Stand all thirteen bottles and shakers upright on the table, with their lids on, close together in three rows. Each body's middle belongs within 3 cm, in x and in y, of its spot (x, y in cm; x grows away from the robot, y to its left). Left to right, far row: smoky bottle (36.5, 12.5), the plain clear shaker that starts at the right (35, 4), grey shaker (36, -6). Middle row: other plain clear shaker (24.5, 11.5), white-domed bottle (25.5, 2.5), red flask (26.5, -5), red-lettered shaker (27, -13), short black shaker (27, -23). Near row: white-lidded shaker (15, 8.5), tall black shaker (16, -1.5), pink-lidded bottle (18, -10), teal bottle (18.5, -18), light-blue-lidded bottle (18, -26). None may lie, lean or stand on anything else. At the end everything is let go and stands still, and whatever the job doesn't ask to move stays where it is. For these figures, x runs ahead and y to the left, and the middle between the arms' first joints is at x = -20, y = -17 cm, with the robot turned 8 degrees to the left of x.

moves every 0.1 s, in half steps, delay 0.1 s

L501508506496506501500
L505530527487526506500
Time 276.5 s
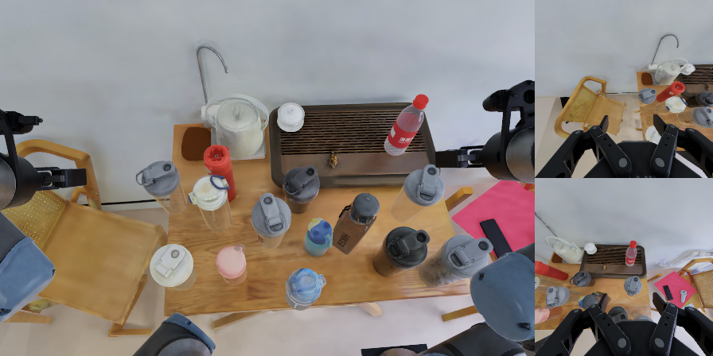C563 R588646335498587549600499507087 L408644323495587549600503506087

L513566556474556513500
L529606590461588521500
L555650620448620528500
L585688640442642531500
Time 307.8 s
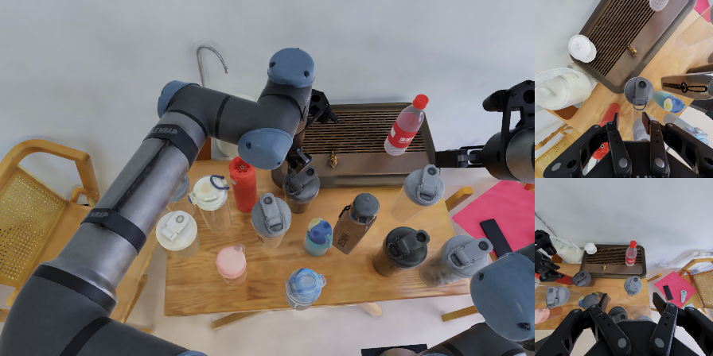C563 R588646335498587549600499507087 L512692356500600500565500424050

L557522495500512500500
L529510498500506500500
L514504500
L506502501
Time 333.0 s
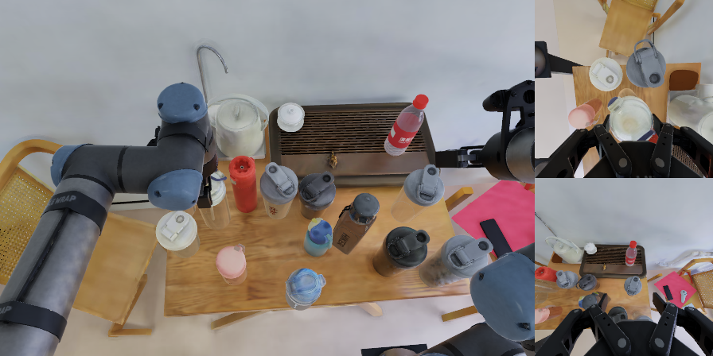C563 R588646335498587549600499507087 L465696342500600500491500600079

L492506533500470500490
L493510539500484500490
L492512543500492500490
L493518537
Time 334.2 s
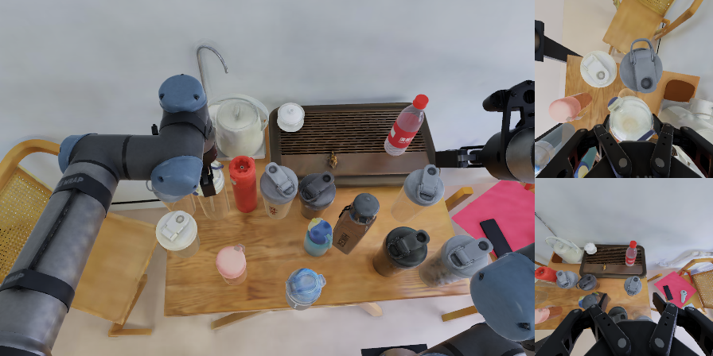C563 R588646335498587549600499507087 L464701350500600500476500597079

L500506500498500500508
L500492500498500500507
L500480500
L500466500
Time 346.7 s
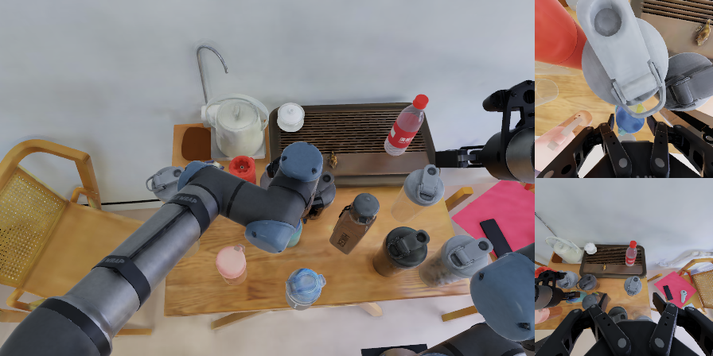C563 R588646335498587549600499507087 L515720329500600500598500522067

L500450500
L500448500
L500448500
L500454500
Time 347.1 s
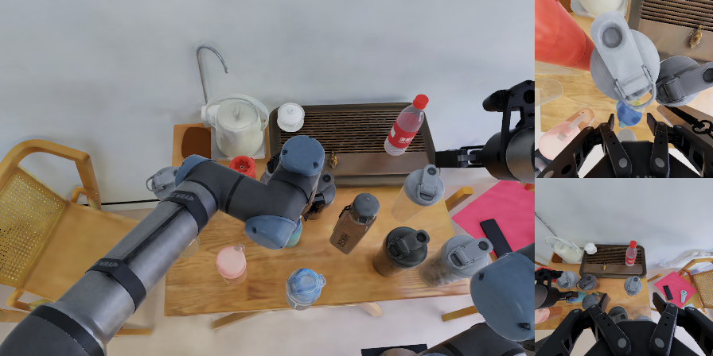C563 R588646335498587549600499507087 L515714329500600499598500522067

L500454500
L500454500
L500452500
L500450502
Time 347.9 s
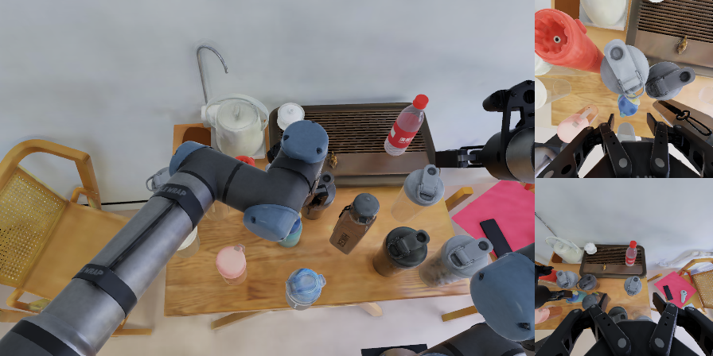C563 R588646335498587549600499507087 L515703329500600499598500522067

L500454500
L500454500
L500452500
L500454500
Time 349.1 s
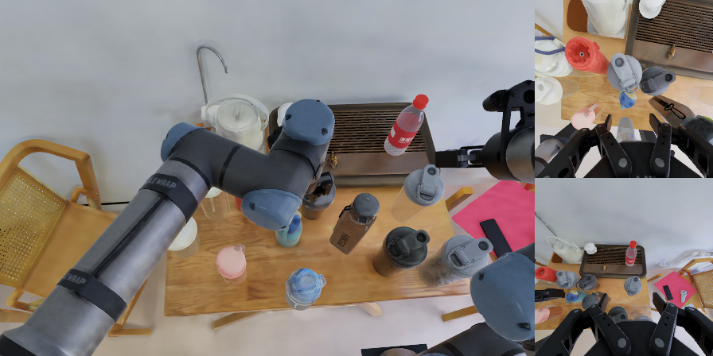C563 R588646335498587549600499507087 L515690329500600500598500522076

hold
hold
hold
hold
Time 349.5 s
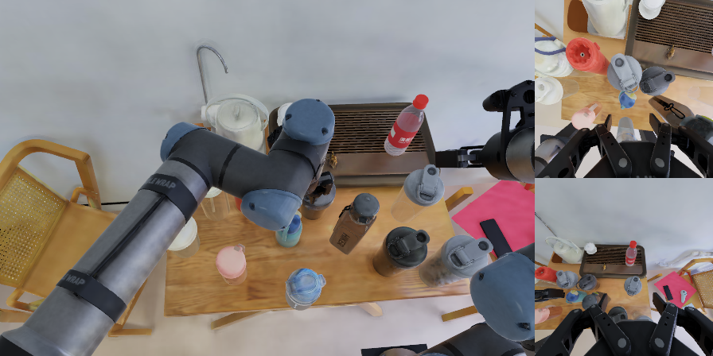C563 R588646335498587549600499507087 L515690329500600500598500522076

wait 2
R508510499492502499500
R531534492470508496500
R561564480442514495500
R585584464418522498500
R595588452407526504500
R583574452416524508500
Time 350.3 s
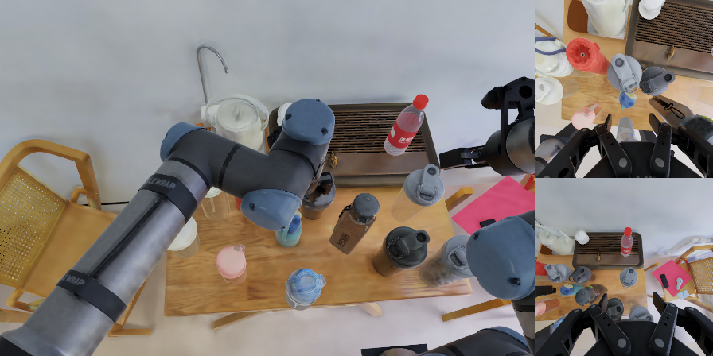C563 R594653333502595531600498502087 L515690329500600500598500522076

R559550463440518509500
R536528474463512505500
R520514486479506503500
R509506493490504503500
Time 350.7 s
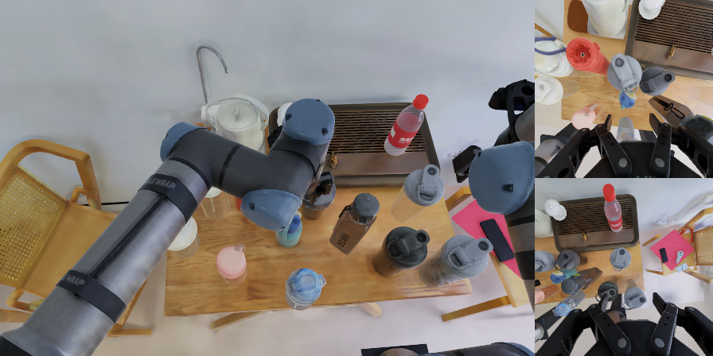C563 R602660328501600503600500494087 L515690329500600500598500522076

R504502497
hold
hold
hold
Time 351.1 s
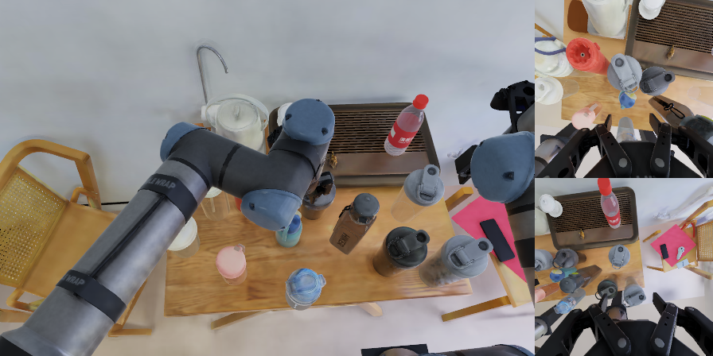C563 R603661327500600500600500493087 L515690329500600500598500522076

L500488500
L500476500
L500474500
L500476500
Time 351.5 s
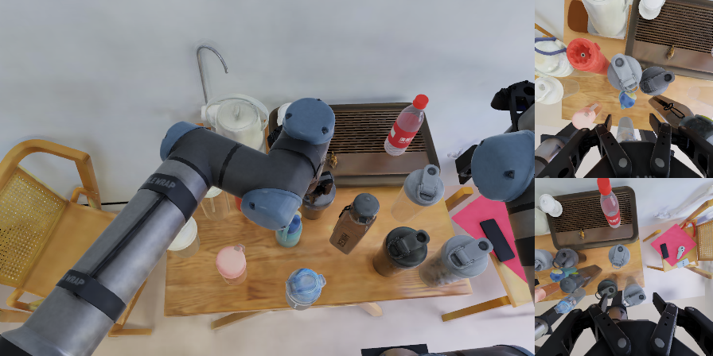C563 R603660327499600499600501493087 L515689329500600500598500522076

L500482500
L500488498
L500492498
L500496500
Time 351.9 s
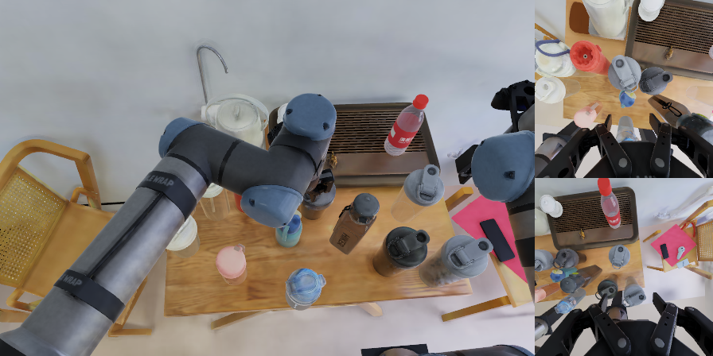C563 R603660327499600500600501493087 L515687329500600500598500522076

hold
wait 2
L522494503500510500500
L578476508500538500500
L650458507498572500500
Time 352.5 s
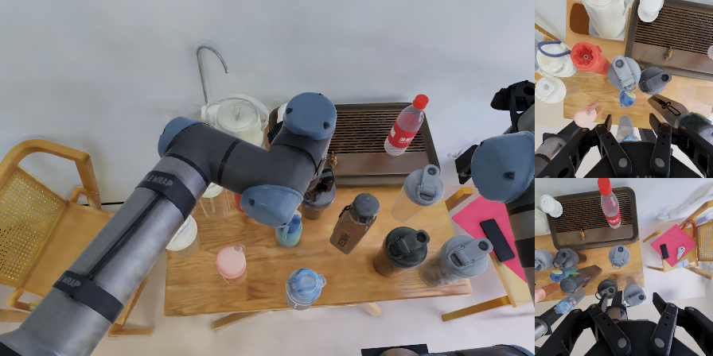C563 R603660327500600500600500493087 L515686329500600500598500520076

L716446499498600500500
L748444485498612500500
L700458481500590500500
L662470476500572500500
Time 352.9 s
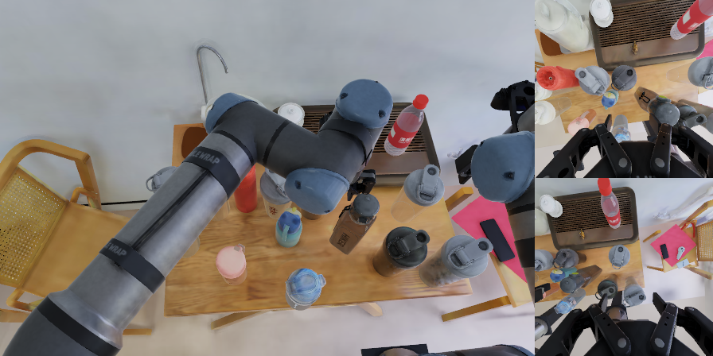C563 R603660327500600500600500493087 L533681330500600500600500491076

L603484481500546500500
L560492487500528500500
L533498494500514500500
L514502498500508502500
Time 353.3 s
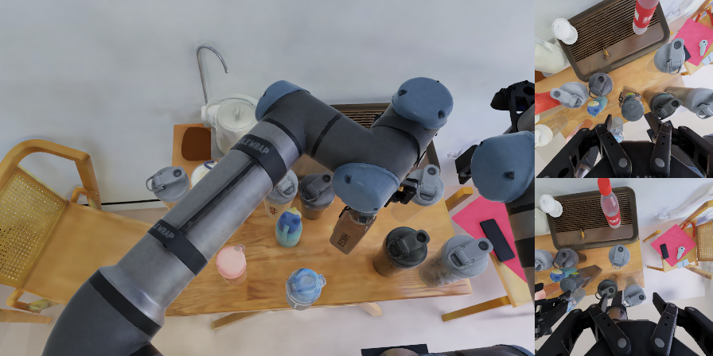C563 R603660327500600500600500493087 L552677328500600500593500463076

L506504499
L504504501
L500504500
hold
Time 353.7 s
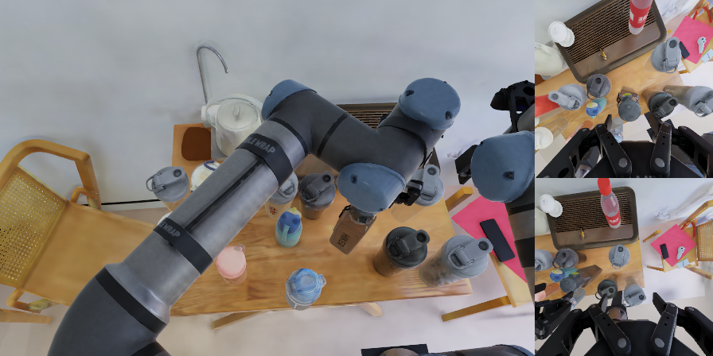C563 R603660327500600500600500493087 L553677327500600500592500460076

hold
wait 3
L499510496
L499518494
L499528494
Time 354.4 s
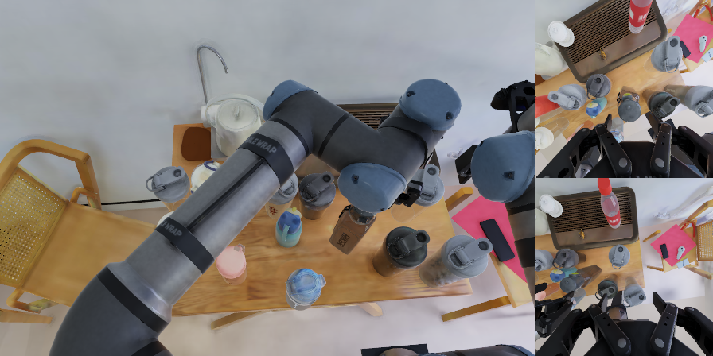C563 R603660327500600500600500493087 L553678327499600500592501460076

L499532494
L501536496
L500536498
L500536498
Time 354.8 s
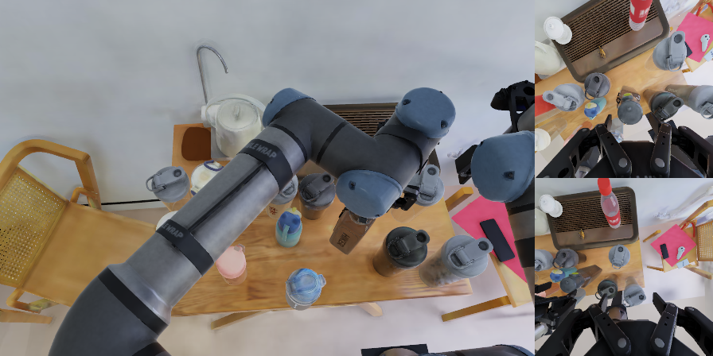C563 R603660327500600500600500493087 L553681327499600500592501460076

L502534498
L502532498
L502530498
L502530500
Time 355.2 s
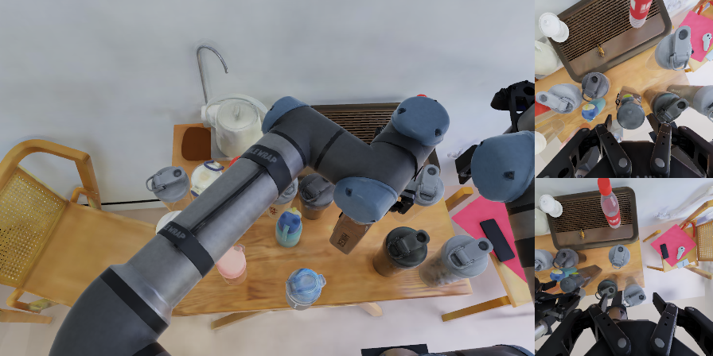C563 R603660327500600500600500493087 L553686326499600500592501460076

L502526500
L502524500
L500520500
L500518500
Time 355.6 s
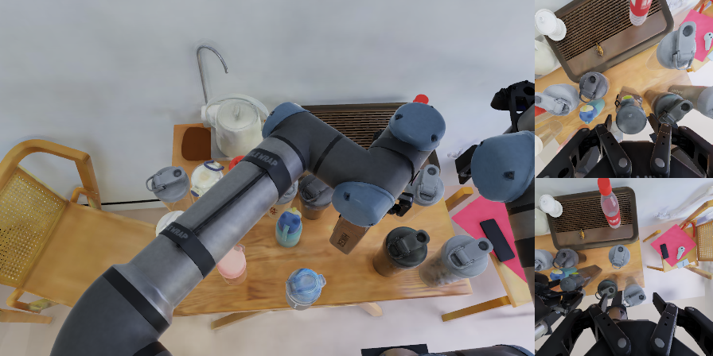C563 R603660327500600500600500493087 L553689326499600500592501460076

L500514500
L502512500
L502508500500500498460
L502506500500500498460
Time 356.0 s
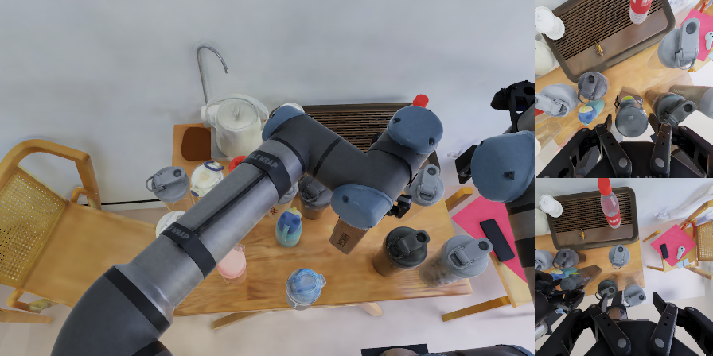C563 R603660327500600500600500493087 L553691326499600500592501460076

L502504500500500498460
hold
L500500500500500500460
L500500500498500500460
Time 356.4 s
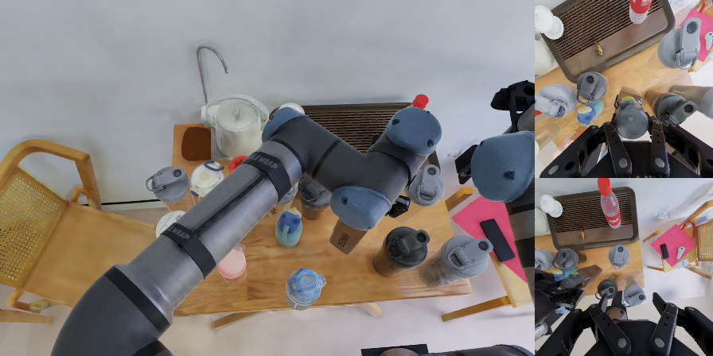C563 R603660327500600500600500493087 L553691326500600500592500460057

L500488500498500500460
L500476500498500500460
L500468500
L500472502
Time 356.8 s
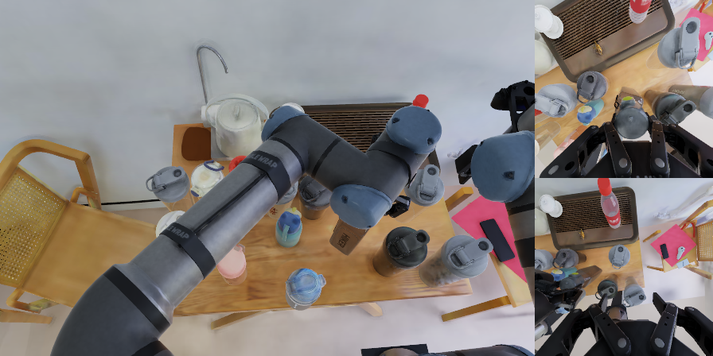C563 R603660327500600500600500493087 L553691326500600500592500460057

L500478502
L500484502
L500490500
L500492500
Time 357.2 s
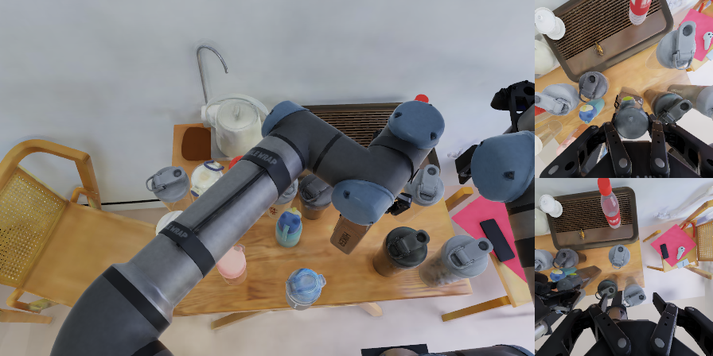C563 R603660327500600500600500493087 L553688326500600499592500460057

L500494500
L502494500
L502496500
hold
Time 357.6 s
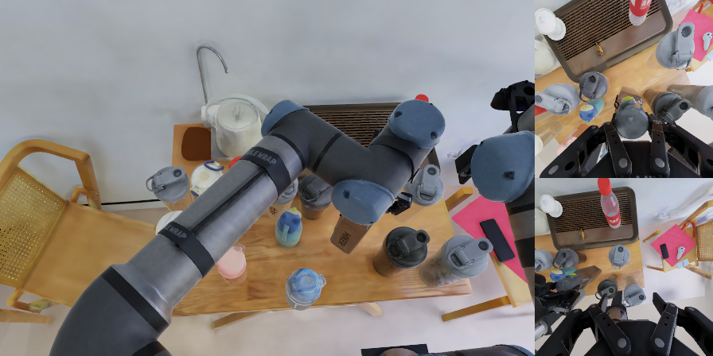C563 R603660327500600500600500493087 L553688326500600499592500460057

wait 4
L500492502
L501464510
L502424518
L501376526
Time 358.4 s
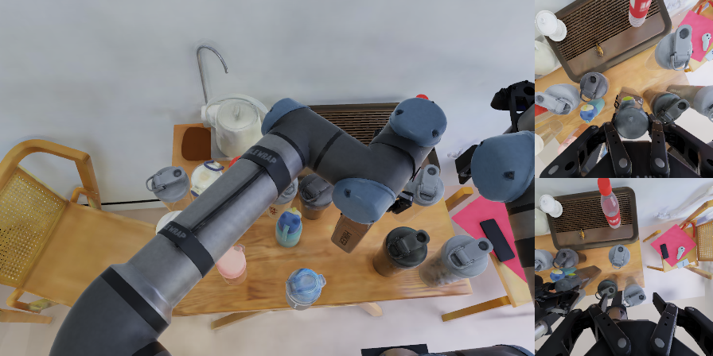C563 R603660327500600500600500493087 L553686327500600500592500460057

L496334530
L489300527
L476278517
L465270506
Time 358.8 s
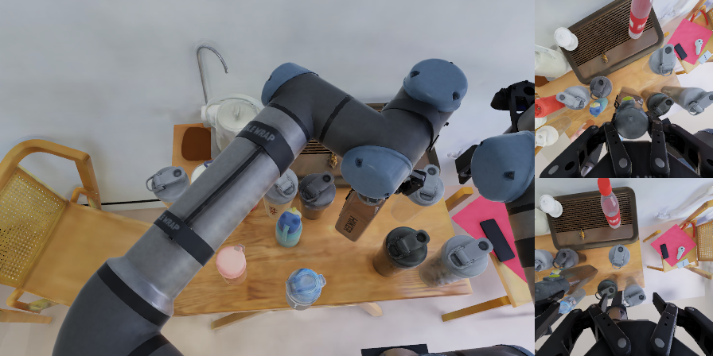C563 R603660327500600500600500493087 L553667330500600500592500460057

L455278492
L450298482
L451332476
L459376477
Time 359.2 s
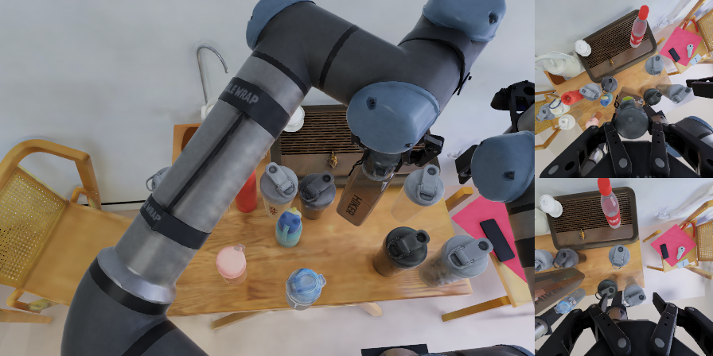C563 R603660327500600500600500493087 L549640330500600500592500460057

L470420482
L481456490
L490480497
L494492499
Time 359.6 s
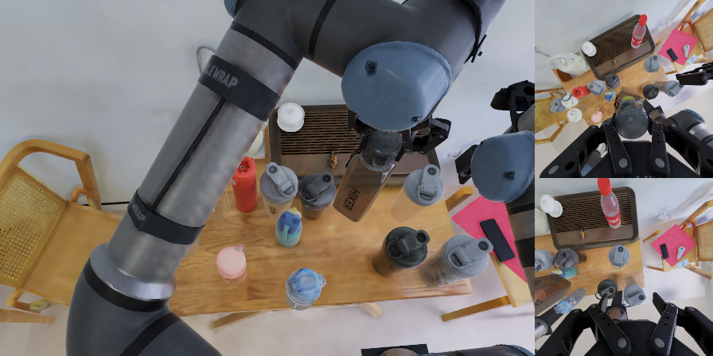C563 R603660327500600500600500493087 L545628327500600500592500460057

hold
hold
hold
hold
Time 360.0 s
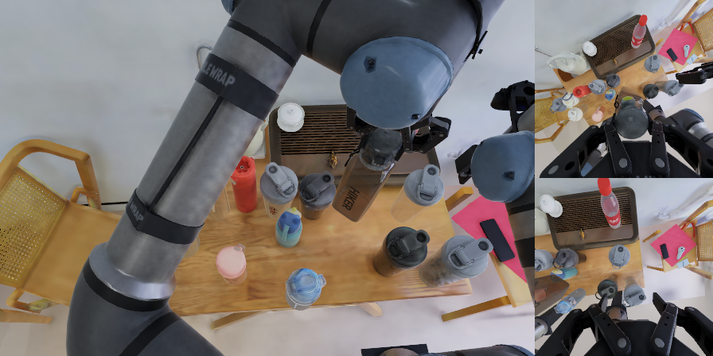C563 R603660327500600500600500493087 L545627327500600500592500460056

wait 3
L488500513
L452500546
L395500594
L327498641
L256496675
L290496643
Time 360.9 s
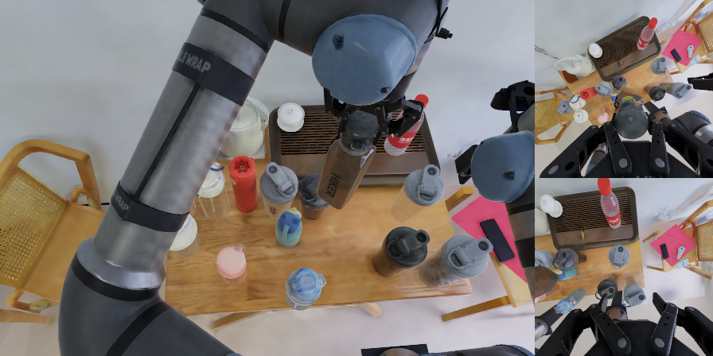C563 R603660327500600500600500493087 L534628337500600499592500460056

L244496647
L308496603
L257496606
L315496575
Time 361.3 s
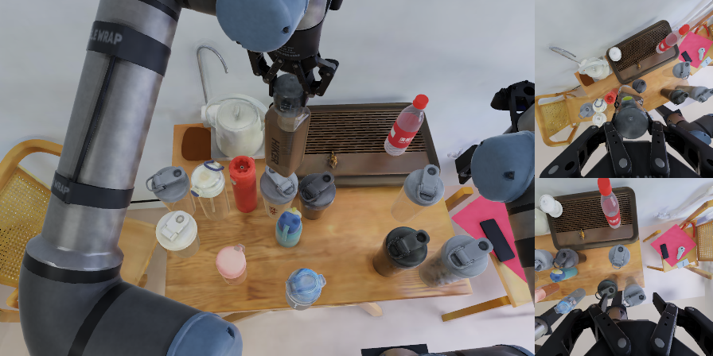C563 R603660327500600500600500493087 L506628355500600499592500460056

L264498577
L231498571
L278498553
L267498541
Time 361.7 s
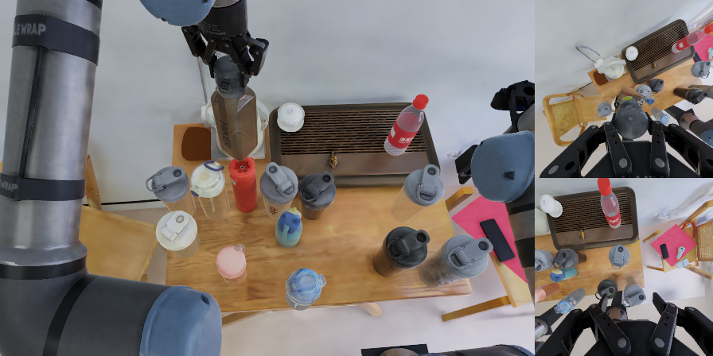C563 R603660327500600500600500493087 L483627364500600499592499460056

L289498526
L325498516
L376498508
L423498502
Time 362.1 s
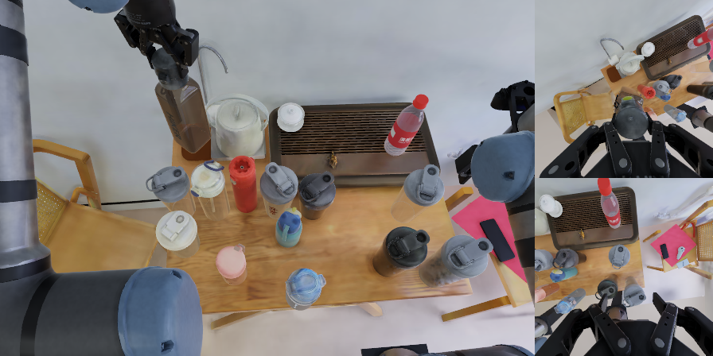C563 R603660327500600500600500493087 L453628369500600499592499460056

L460498499
L480498497
L492498499
L496498499
